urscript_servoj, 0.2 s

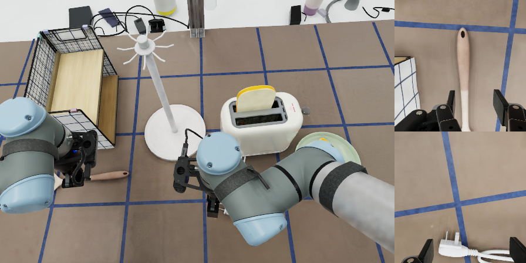R joints 120 -83 124 -132 -91 309, 325 -34 81, 0 0 -100, 99 -16 0, 87. L joints -81 -83 -131 -53 90 96, 388 323 123, 0 0 -100, -100 -6 0, 48. Camera 173 -21 803, 42 4 -90, -2 -100 -6
servoj([2.0913, -1.4531, 2.1659, -2.3019, -1.5949, 5.3852]) # right
rq_move(1) # right
servoj([-1.4103, -1.4468, -2.2940, -0.9223, 1.5754, 1.6715]) # left
rq_move(115) # left

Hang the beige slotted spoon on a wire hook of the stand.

servoj([2.0505, -1.4918, 2.2045, -2.3018, -1.5934, 5.3440]) # right
servoj([-1.4081, -1.4889, -2.3296, -0.8447, 1.5754, 1.6663]) # left
